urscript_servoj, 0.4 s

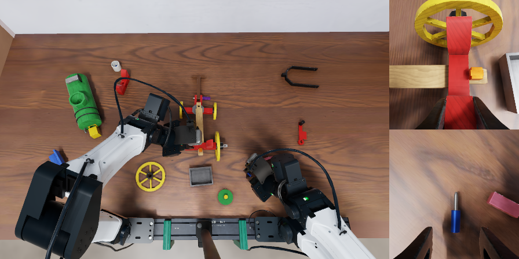R joints 19 47 10 -26 -11 -20, 163 -164 33, 38 33 -87, 66 -75 1, 35. L joints -20 94 48 -27 38 62, 258 45 88, 2 -64 -76, -100 -2 0, 20. Camera 56 27 794, 34 0 -94, 0 -100 0
servoj([0.3350, 0.8149, 0.1760, -0.4470, -0.1929, -0.3530]) # right
rq_move(158) # right
servoj([-0.3423, 1.6361, 0.8429, -0.4696, 0.6576, 1.0738]) # left
rq_move(200) # left

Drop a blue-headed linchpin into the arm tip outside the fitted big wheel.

servoj([0.3494, 0.8917, 0.1429, -0.3352, -0.1867, -0.3426]) # right
rq_move(243) # left
